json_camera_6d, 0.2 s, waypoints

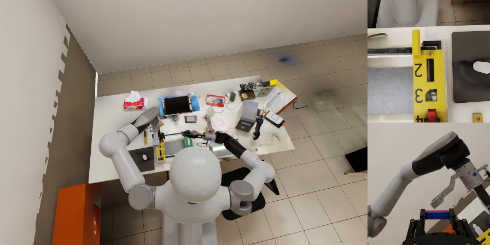R 7 74 1158, -95 -12 -30, -27 -22 94, 42. L -182 130 1337, 5 66 75, -99 13 -6, 11. Camera 1331, -1 -46 -89
{"right": {"position": [0.007, 0.074, 1.158], "rotation": [0.178, -0.968, -0.179, -0.271, -0.223, 0.936], "gripper": 0.042}, "left": {"position": [-0.182, 0.130, 1.337], "rotation": [0.138, 0.740, -0.659, -0.989, 0.135, -0.056], "gripper": 0.011}}

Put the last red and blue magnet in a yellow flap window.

{"right": {"position": [0.003, 0.072, 1.157], "rotation": [0.193, -0.968, -0.159, -0.289, -0.211, 0.934], "gripper": 0.035}, "left": {"position": [-0.182, 0.130, 1.337], "rotation": [0.138, 0.740, -0.659, -0.989, 0.135, -0.056], "gripper": 0.005}}
